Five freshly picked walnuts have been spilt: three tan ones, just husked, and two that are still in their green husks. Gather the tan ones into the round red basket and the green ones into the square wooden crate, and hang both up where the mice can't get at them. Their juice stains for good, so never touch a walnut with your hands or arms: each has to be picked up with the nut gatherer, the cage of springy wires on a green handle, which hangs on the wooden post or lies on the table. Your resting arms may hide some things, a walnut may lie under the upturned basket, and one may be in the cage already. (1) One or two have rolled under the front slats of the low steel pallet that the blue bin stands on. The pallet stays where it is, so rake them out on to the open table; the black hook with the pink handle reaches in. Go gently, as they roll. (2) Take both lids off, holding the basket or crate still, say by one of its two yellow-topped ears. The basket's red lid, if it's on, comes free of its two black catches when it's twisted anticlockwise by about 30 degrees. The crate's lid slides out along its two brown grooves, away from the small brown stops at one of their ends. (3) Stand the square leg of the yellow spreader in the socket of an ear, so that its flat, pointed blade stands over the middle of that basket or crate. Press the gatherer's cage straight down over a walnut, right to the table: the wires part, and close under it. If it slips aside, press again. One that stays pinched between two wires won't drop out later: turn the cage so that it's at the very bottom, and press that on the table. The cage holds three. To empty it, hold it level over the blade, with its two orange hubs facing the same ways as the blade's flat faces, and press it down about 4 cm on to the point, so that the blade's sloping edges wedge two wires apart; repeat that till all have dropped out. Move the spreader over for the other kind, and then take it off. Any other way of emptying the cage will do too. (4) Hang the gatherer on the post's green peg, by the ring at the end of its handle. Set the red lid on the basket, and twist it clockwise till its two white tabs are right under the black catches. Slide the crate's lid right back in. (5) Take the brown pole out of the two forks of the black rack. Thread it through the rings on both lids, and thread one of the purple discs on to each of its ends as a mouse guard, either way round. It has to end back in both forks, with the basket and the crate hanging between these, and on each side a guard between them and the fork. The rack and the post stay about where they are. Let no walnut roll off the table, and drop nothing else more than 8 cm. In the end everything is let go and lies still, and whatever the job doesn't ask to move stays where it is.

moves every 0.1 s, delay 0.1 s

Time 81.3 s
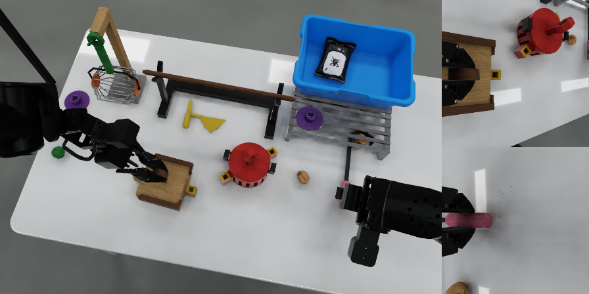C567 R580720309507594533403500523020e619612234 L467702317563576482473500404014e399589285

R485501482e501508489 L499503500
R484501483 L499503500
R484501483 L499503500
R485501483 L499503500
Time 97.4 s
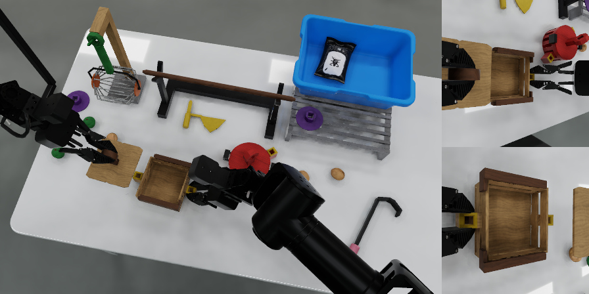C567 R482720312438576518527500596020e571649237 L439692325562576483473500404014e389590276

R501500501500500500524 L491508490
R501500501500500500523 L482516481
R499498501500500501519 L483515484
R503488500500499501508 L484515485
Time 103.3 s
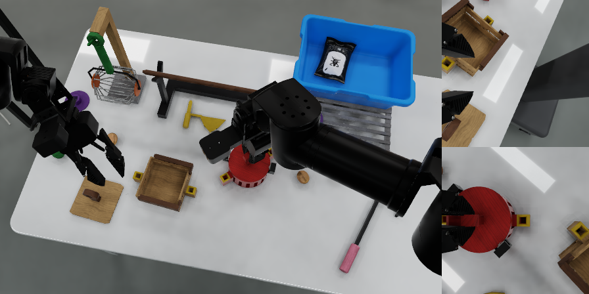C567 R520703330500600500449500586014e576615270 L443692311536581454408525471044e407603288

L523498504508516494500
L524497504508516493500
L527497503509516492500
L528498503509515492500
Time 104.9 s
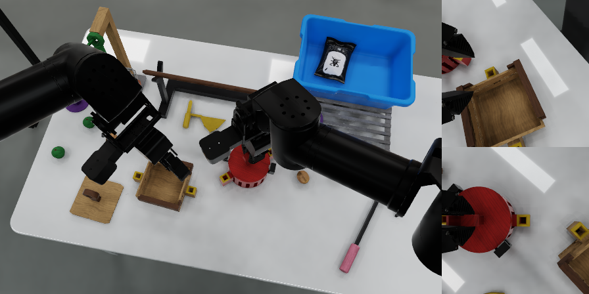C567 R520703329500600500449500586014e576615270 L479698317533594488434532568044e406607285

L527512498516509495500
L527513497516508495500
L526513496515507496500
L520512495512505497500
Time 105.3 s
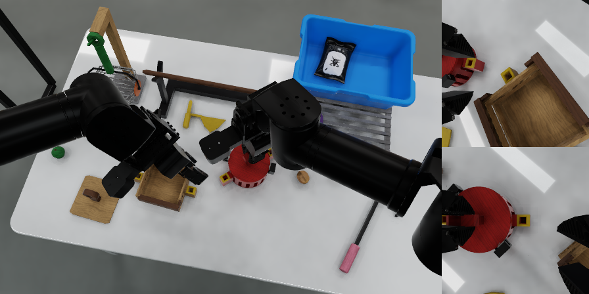C567 R520703329500600500449500586014e576615270 L489703319538592508444516581044e403610282

L516510496509504497500
L509506497505502499500
L507505497504502499500
L510504499505502498500
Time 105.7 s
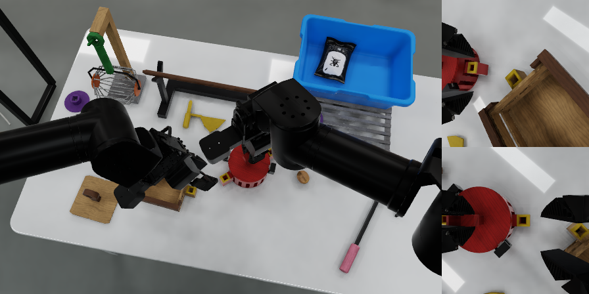C567 R520703329500600500449500586014e576615270 L494705319541590517448508585044e403613280

L509506496504502499500
L508505497504502499500
L508504498504502499500
L507505498504501499500
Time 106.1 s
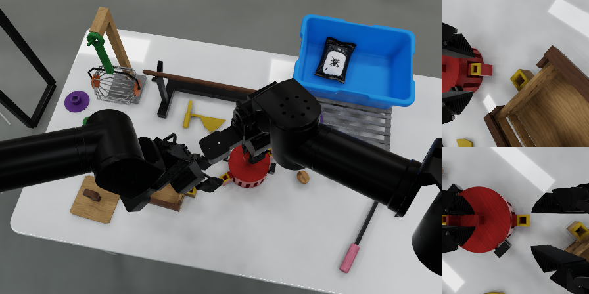C567 R520703329500600500449500586014e576615270 L496707319542588522450503586044e403615279

L508504498504502499500
L506503497
L503501497
L502501498
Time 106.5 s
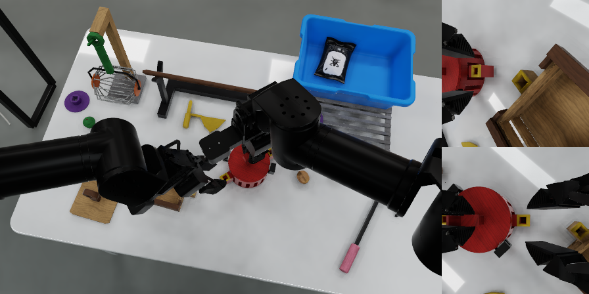C567 R520703329500600500449500586014e576615270 L498708319543587524451500587044e404617279

L501501498
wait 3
L505510500500499500500
L508517501500498500500
L506519500499497500500
L502513501
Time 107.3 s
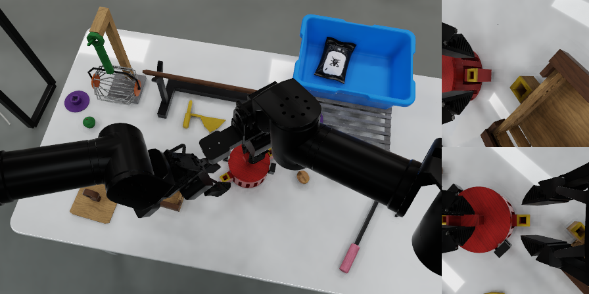C567 R520703329500600500449500586014e576615270 L501713318543587525449501586044e406619279

L502510502
L502509504
L502509503
L502508502
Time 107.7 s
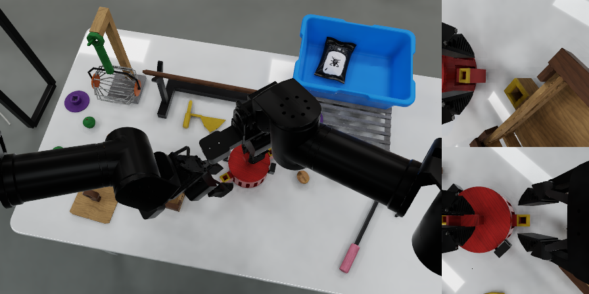C567 R520703329500600500449500586014e576615270 L503717319543587525449500586044e409621279

L502508502
L502508502
L501508502
L501505501
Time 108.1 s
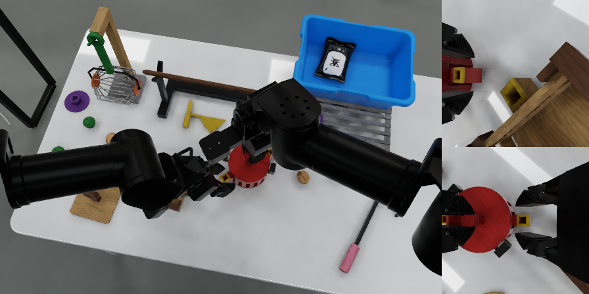C567 R520703329500600500449500586014e576615270 L504719320543587525449500586044e410623280

L500502501500500501465
L499501501500500501465
L498501502500499500473
L498501501500499500490
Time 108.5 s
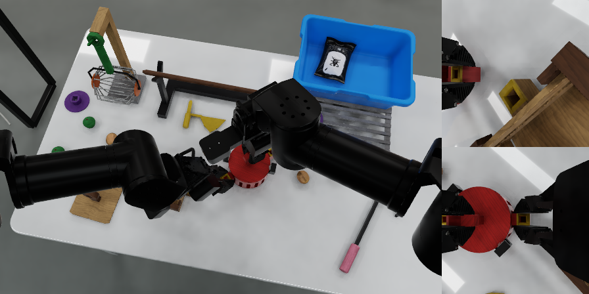C567 R520703329500600500449500586014e576615270 L504720320543587525449500586020e411623280

L498501501500500500490
L498501501500500500490
hold
hold
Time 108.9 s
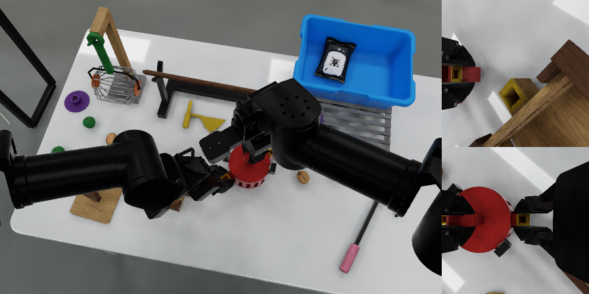C567 R520703330500600500449500586014e576614270 L504720320543586525449500586020e411623280

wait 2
R500500500499494500490
R499500500499489500490
R500501501500486500490
R499501501501484500490
R500501500500483500490
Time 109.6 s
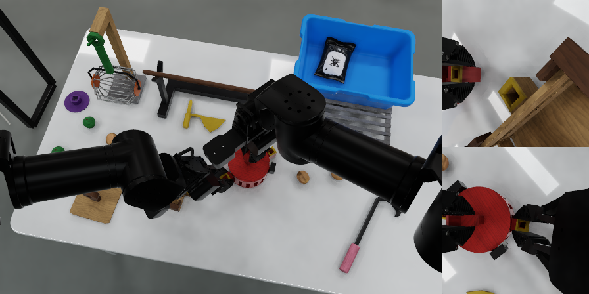C567 R520703330499600500433500574014e576613271 L504720320543586526449500586020e411623280

R500500500500483500490
R500500500500483499490
R500501500500483499490
R500501501500484500490
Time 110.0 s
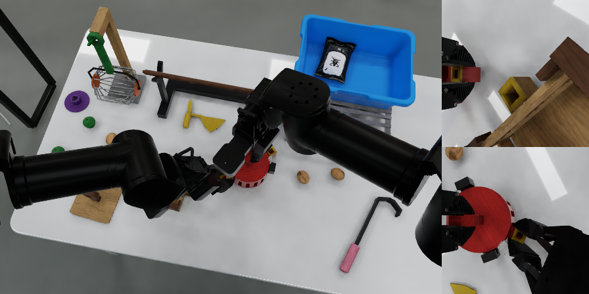C567 R520703330500600500417500555014e575610272 L504720320543586526449500586020e411623279

R500500501500486500490
R500493500500493500490
R500486500
R500476501
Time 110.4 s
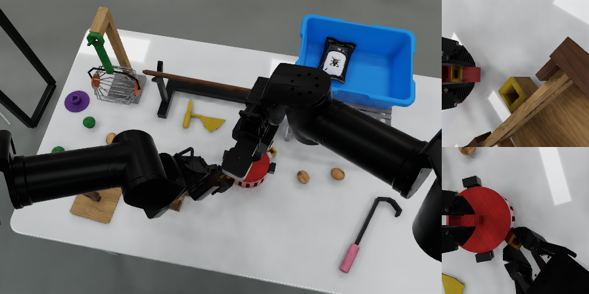C567 R520701330500600499410500545014e574608273 L504720320543586526449500586020e411623279

R499470501
R499480501e506498499
R499494501e501503498
R499501498
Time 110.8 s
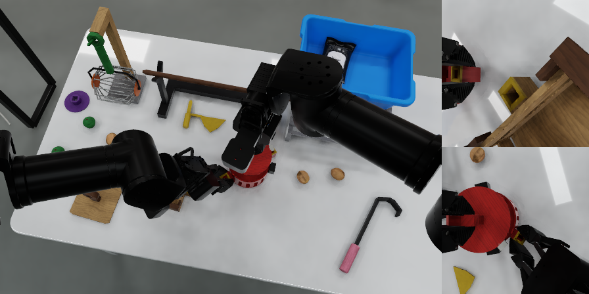C567 R520693330499600500411500545014e577606273 L504720320543586526449500586020e411623279

hold
hold
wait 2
R512502492502496502490 L500500499500500500523
R524505484504493504490 L500500499500500500523
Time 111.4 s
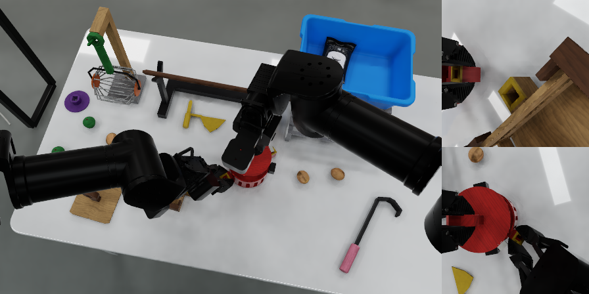C567 R521693329498600501409498542014e580606271 L504720320543587525449500586023e411623279

R524505485503495504490 L501499500500500500519
R520505482503494504490 L498489499500500500508
R524504481505493505490 L495479497
R531506478504493505490 L494473497
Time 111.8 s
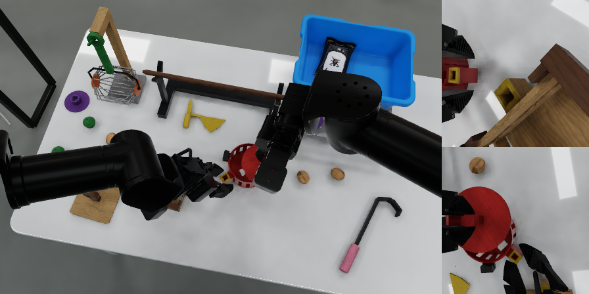C567 R532695323491599507407489535014e594606265 L501717319542587525448501586042e409622279

R517504485502495503490 L498481498
R517504486502495502490 L497482500501500499493
R522504482504493504490 L494477499501499500493
R533507478504493503490 L492472501501498500494
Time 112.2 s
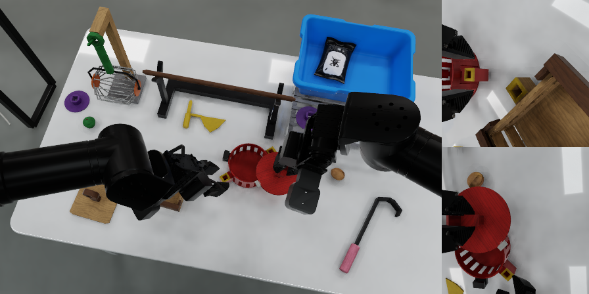C567 R541697317485598511405483526014e605605257 L498710318541587526447500585037e405618279

R518505485502495502490 L497480500
R517504485501495502490e514502482 L496492512501495499500
R523504482502493502490e518501477 L494499521501490500500
R531506480503494502490 L491501528501487501500
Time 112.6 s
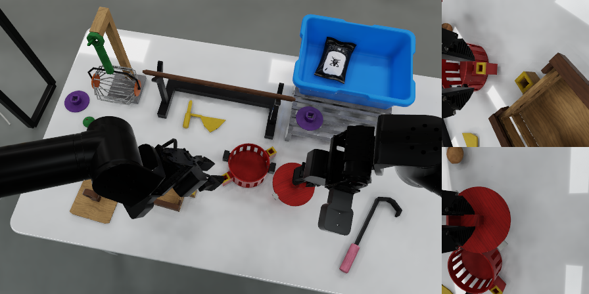C567 R551699311482597513403480516014e613604248 L495706322539587530441499580035e402616278

R516502487502496502490 L497500517500492500500
R518503486501496500490 L496500518501492500500
R523504483501493500490 L494501523501489500500
R532506479501493499490 L493502528500488500500
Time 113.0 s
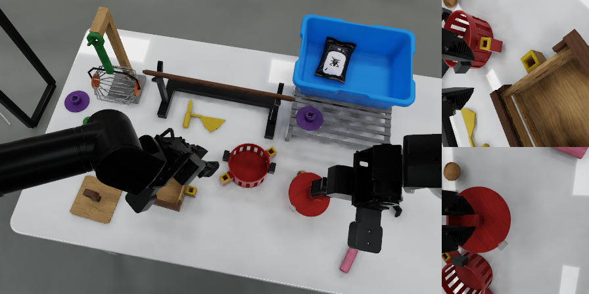C567 R560700305479597515403478508014e619603240 L492706330534587535430498571035e404617279

R518503487501496500490 L496501518500492500500
R518503487500496499490 L496500519501492500500
R524504482500494498490 L494501523501489500500
R532505479500494497490 L492501528501487500500
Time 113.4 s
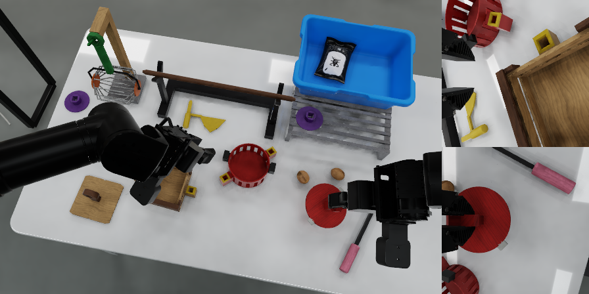C567 R570702298480597514402480500014e623601234 L489707339528587540420497560035e407618280

R518503487500496499490 L496501518500492500500
R518503487499496498490 L496501518500492500500
R525504483498494496490 L494501524501489500500e510508501
R532505479498493495490 L492501529501487500500e513509502
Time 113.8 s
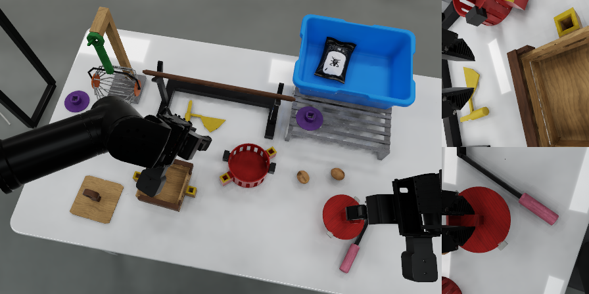C567 R580703292483598512402484493014e626599229 L486708348521587544413497549035e410620281

R518503488499496497490 L495501517500492500500
R518503487498497496490 L495501518500492500500
R525504483497494495490 L494502523501489500500
R531505479496494494490 L492501529501487500500
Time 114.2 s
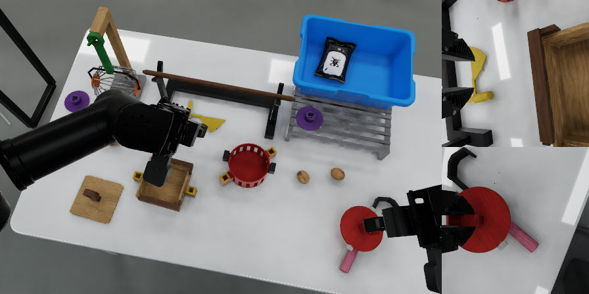C567 R589705286488599508402490485014e627597226 L483710356514587546407496536035e414622282

R519502487497497496490e501503494 L495500518500492500500
R519503487497497496490e501504495 L494499522501490500500
R525506484496495494490 L492501530501486501500
R524506484496496494490 L493500528501488500500
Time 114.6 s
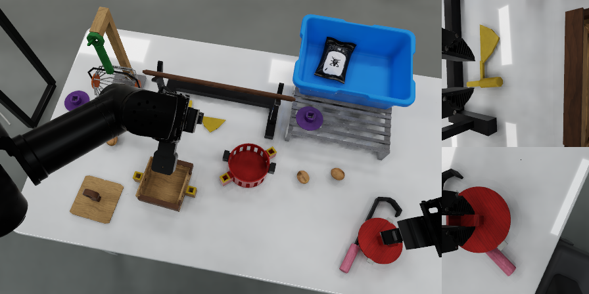C567 R599707280496600503402497479014e628597224 L480711365505588548402495520035e419623284

R513511490498498497490 L496498515501494500500
R508517494499499498490 L498499505
R504519494 L503498501
R500517497 L503498501
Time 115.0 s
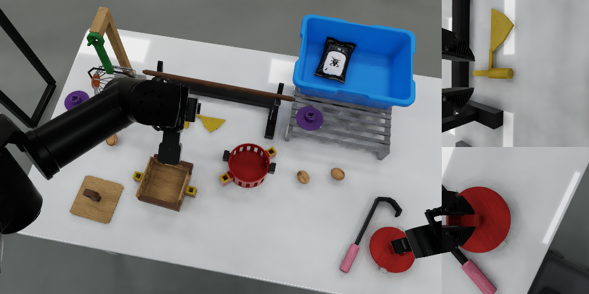C567 R604712277500600501403500477014e627598224 L478711368502587549401494515035e423623285

R500510499499500500524 L503498501
R499504498499500500524 L503498501
R499501499499500500520 L502498501
R499501498499500500508 L501498501
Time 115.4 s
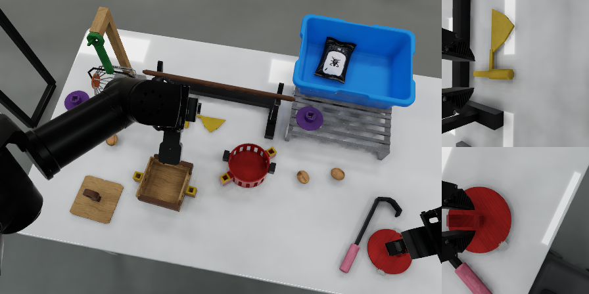C567 R604714277500600500403500477035e627600225 L478711369502587549401494515035e423623285

hold
hold
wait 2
R500485500
R500473500
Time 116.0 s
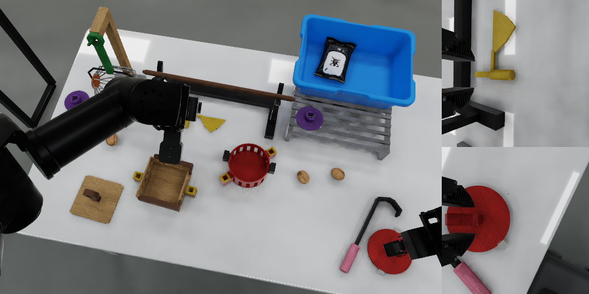C567 R603713275500600498403499477036e627599224 L478711369502587549401494515035e423623285

R502474504
R501479503
R501481502
R501483503
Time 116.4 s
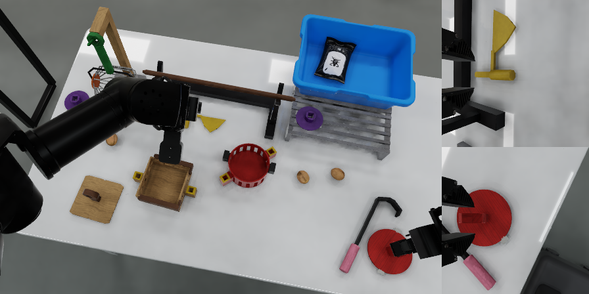C567 R603704276500600499403500477036e628596223 L478711369503587549401494515035e423623285

R501486502
R501488501
R501490502
R501491502
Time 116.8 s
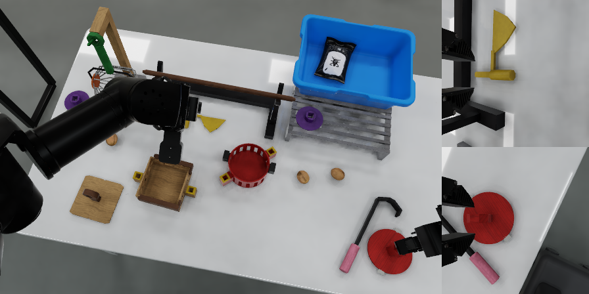C567 R603699276500600499403500477036e629594222 L478711369503587549401494515035e423623285

R501491501
R501491501
R501493502
R501496502
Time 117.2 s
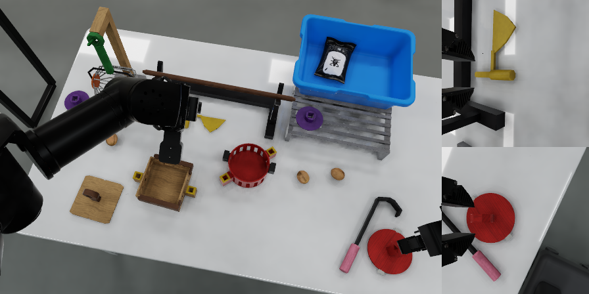C567 R603696276500600499403500477036e629593221 L478711369503587549401494515035e423623285

R501498501
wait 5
L500511504
L501521509
L499525509
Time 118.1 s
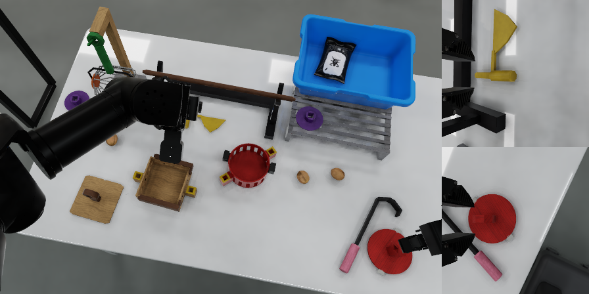C567 R603696276500600500403500477036e629593221 L479714371503587549401495515035e426624286

L497523510
L497517509
L498513506
L498507503499499501466
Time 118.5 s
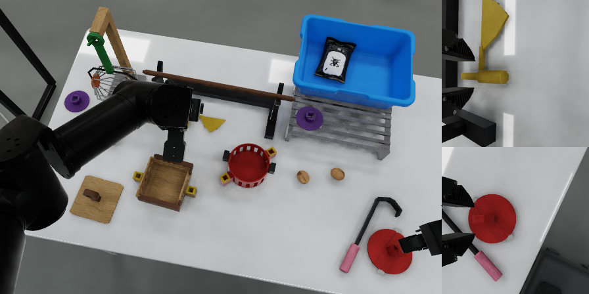C567 R603696276500600500403500477036e629593221 L479721374503587549401495515035e433625287

L498503501499500501466
L499501500500500500475
L499502499500500500491
L499502499500500500491
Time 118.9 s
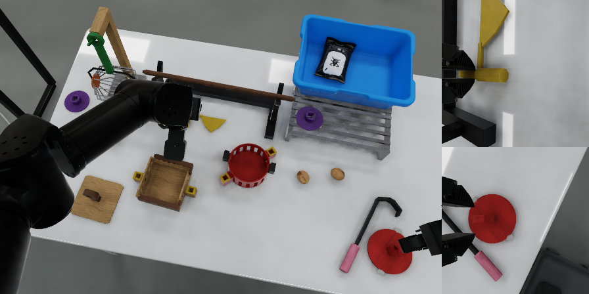C567 R603696276500600500403500477036e629593221 L479721375503587549401495515010e434624287

L499502499500500500491
L499493499
L499484499
L501475501
L503471502
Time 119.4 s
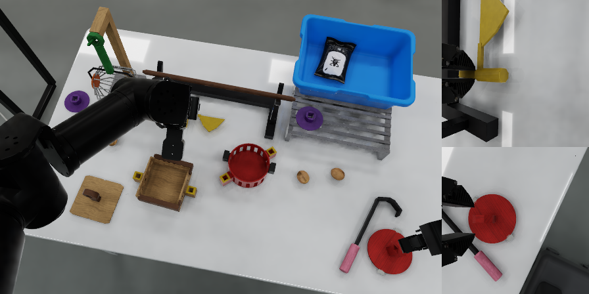C567 R603696276500600500403500477036e629593221 L478717374502587548401494514010e431624287

L503481502
L502492502
hold
hold
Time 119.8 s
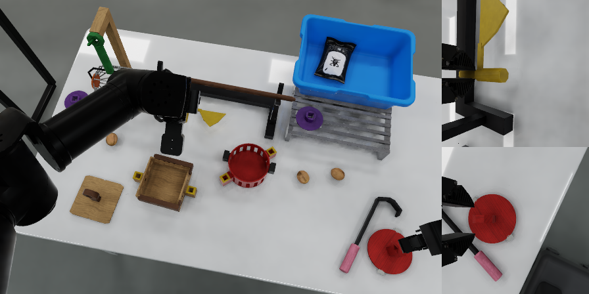C567 R603696276500600500403500477036e629593221 L479712374503587549401495515010e428622287

hold
R493497503499505503506 L503497497499499494491
R487494505498510506506 L505495494497499489491
R484492510497514508505 L505493492497498485491
R482490510496516509500 L508492490496498482491
R482491510496516508500 L507493489496498481491
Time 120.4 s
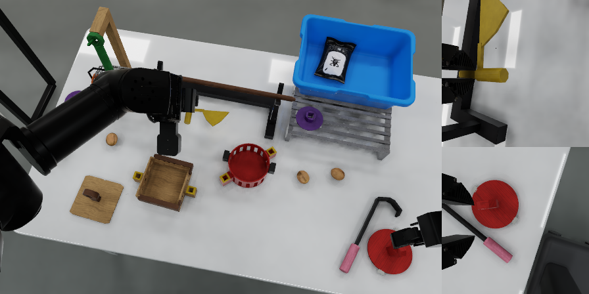C567 R596692279487599496401487496042e629593223 L481710371520587545402516512010e421623285

R483492509496516508500 L507492490497497482491
R482492509496516509500 L507493490496497482491
R482492509495517509500 L508493489496498482491
R481492508495517508500 L505492491496497482491
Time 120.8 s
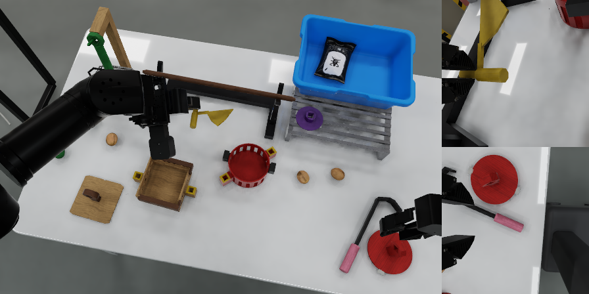C567 R588688282473596494406474521042e628593224 L485706366542581541410543507010e413624280

R481492508496516508500 L506493490496497482491
R481492507496516509500 L506493490496497482491
R482493506495516509500 L506493489496497482491
R482493506495516508500 L505493490496496483491
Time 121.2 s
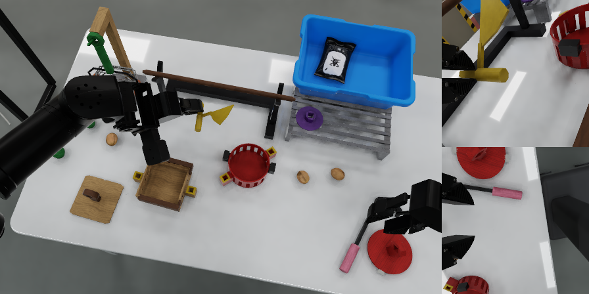C567 R579683286459591497418464545042e629594222 L488703362561569538425566501010e408626275

R481493506495516508500 L505493490495495483491
R480493505495516509500 L506492489494494483491
R480493505495516509500 L505493489494494483491
R480493506495516509500 L506493489494493484491
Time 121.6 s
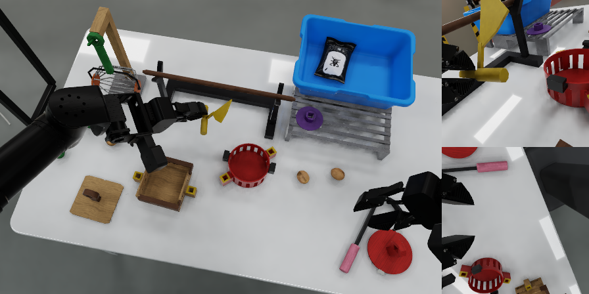C567 R571679290447585503437459565042e629594219 L491699357574555538444582490010e405629270

R479492506495516509500 L506493489493493484491
R480492505495515509500 L507492488494493484491
R479492505495515509500 L506493488494493484491
R479492506495516509500 L507493487493493484491
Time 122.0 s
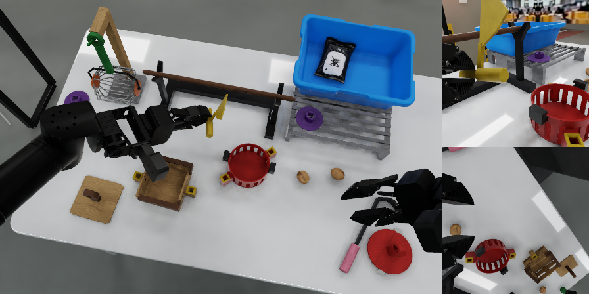C567 R562675293438577511460457581042e630593216 L494695353581540542467592477010e403633264

R479492505495516509500 L507492488493493484491
R479492505495516509500 L509491487492492485491
R479492505495516509500 L509492486492491485491
R479492505495515509500 L510491485492491486491
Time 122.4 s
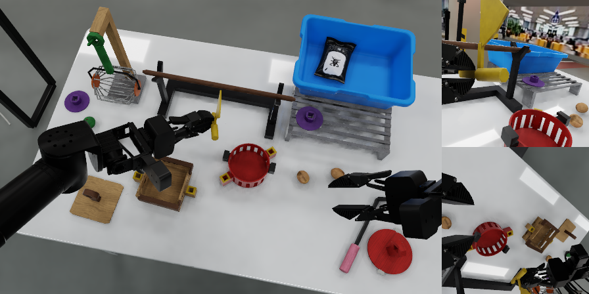C567 R554670297431569522488459590042e631593212 L497691348583526549492593464010e402637257

R479492505495515509500 L510491484491491487491
R479492506496516509500 L510489484490491487491e500513473
R479492506496516509500 L511489484489491487491e501513472
R479491505495515509500 L510489485489490488491
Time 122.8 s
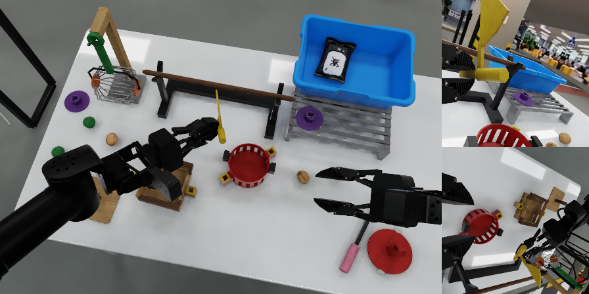C567 R545666300429561535515465592042e631593211 L501687342580518557515586451010e402641247

R479491506495515508500 L510489485489490489491
R479491506496515508500e499507500 L511488482489490489491
R477490506496515509500e498509502 L511488482488489489491
R477490506495516510500 L512486482487489491491
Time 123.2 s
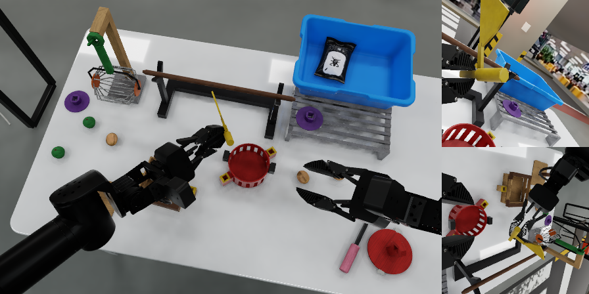C567 R538662304432555548542475587042e631594211 L504683337573517566536573442010e402644237

R477490506496515509500 L512485481487490492491
R478491506496515509500 L513483480486491493491
R478491506495515509500 L513485480485491494491
R479491505496513508500 L513483481486492495491
